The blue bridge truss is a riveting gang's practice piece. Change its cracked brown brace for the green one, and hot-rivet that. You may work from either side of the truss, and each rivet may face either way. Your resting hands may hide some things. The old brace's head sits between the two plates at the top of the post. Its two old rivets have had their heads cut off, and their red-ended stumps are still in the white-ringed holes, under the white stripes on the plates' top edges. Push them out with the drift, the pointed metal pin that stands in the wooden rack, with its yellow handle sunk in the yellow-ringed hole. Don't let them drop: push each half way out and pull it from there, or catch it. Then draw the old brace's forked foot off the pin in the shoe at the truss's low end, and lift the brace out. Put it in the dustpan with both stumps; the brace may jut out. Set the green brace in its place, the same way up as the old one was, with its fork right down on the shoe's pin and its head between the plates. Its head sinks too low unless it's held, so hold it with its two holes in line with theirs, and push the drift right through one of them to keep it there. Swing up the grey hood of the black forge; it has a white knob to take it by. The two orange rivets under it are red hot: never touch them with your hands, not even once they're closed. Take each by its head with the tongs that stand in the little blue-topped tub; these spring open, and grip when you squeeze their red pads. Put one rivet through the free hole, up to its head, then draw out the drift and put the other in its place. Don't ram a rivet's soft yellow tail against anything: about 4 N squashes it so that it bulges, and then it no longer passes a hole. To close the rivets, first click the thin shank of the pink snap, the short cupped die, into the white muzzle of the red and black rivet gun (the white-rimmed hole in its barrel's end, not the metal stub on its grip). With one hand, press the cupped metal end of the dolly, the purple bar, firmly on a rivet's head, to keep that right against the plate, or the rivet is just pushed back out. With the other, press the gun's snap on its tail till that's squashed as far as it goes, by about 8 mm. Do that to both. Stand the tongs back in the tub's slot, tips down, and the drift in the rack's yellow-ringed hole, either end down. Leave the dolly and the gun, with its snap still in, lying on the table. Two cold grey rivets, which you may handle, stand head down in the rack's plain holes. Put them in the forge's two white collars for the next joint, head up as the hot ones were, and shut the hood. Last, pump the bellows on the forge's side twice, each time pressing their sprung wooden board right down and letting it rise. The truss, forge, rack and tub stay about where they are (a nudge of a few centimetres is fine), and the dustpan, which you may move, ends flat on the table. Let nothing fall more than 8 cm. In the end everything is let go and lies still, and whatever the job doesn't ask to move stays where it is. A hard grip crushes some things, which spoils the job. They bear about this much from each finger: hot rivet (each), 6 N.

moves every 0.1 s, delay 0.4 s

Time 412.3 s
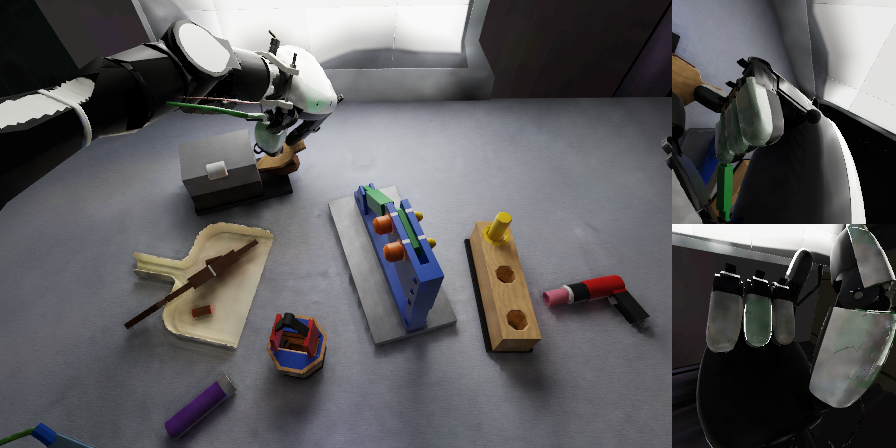C556 R569550308445417514493487401023 L478605357497599485570513571010

L503492503
L503492503
L502494502
L501497501
hold
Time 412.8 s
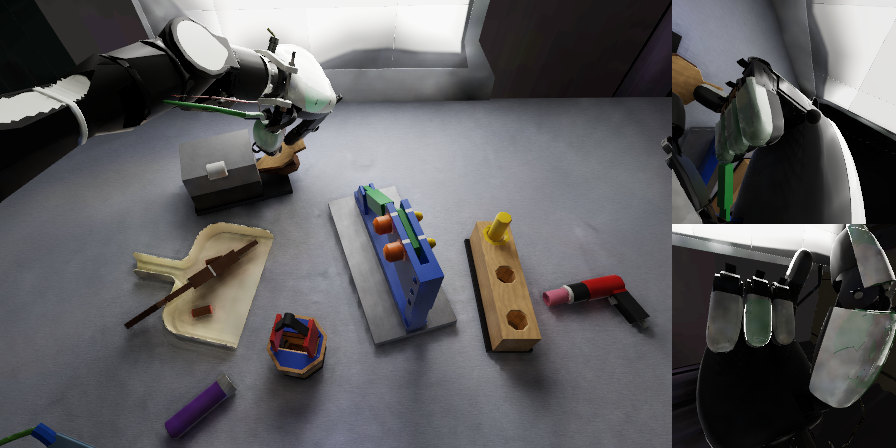C556 R569550308445417514493487401023 L477604357497599485570513570010

hold
L502505500
L504511501
L503515500
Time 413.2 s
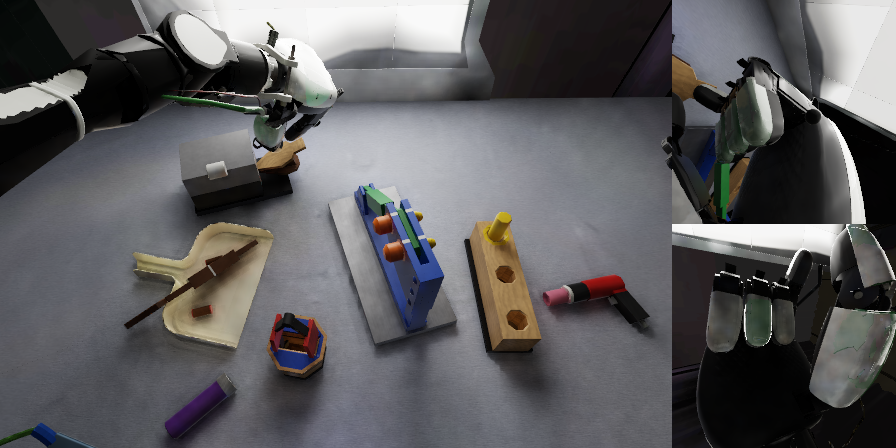C556 R569550308445417514493487401023 L478603357497599486570512570010

L502518498
L501513498
L500512498
L499512498
L499511498
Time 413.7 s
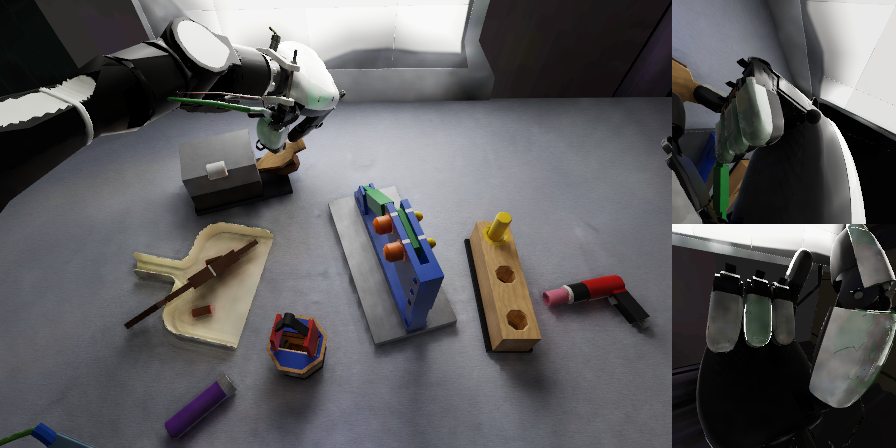C556 R569550308445417514493487401023 L479604358498599486570511570010

L499511498
L499512498
L498511497
L498510497
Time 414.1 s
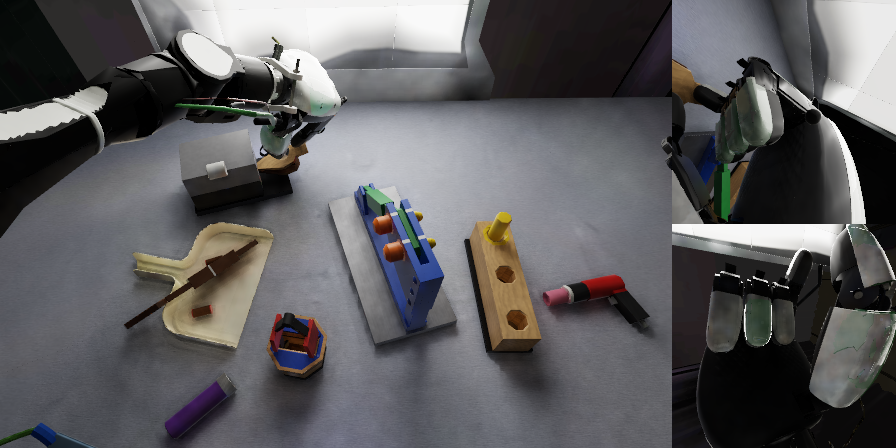C556 R569550308445417514493487401023 L479607358499599486570510571010

L498510497
L498510497
L498508497
L497507497
